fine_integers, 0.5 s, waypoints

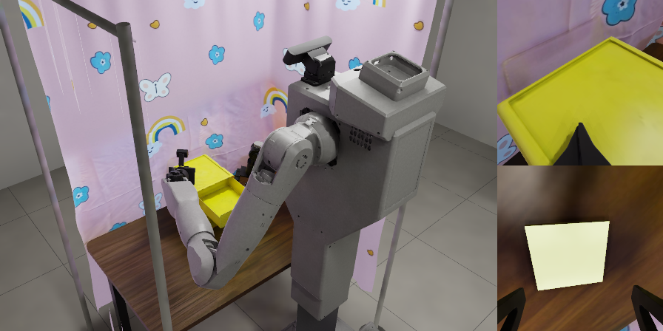R 546 -89 57, 19 8 -98, 69 70 19, 88. L 603 188 233, 64 -64 -43, -71 -71 0, 0. Camera -818 1019 1379, 64 -52 -56, -63 -78 0
54643,-8903,5724,11451,27646,2217,8831,60348,18751,23332,21801,-9020,13804,0

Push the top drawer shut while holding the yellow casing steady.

51289,-7910,7016,12643,27762,3886,3227,60349,18743,23333,21794,-9029,13826,0
